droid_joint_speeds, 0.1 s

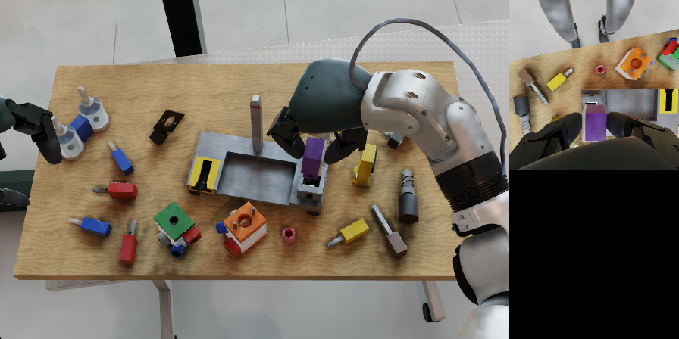R joints -64 -36 30 25 -20 -39 44, 323 -46 221, -23 9 -97, 20 98 5, 23, tips -26 64 123, -24 94 121, -53 37 50. L joints -34 62 10 19 7 -4 -68, 281 260 249, -34 -59 -73, 92 -38 -12, 50, tips 22 51 121, 23 108 118, 49 35 46. Camera 1 3 803, 46 3 -89, 1 -100 -3

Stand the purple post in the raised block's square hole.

[0.08, -0.01, -0.01, -0.09, -0.10, 0.02, -0.09, 1.00, 0.000, 0.000, 0.000, 0.000, 0.000, 0.000, 0.000, 0.000, 0.000, 0.02, 0.00, 0.02, -0.04, 0.00, 0.04, -0.01, 0.41, 0.000, 0.000, 0.000, 0.000, 0.000, 0.000, 0.000, 0.000, 0.000]
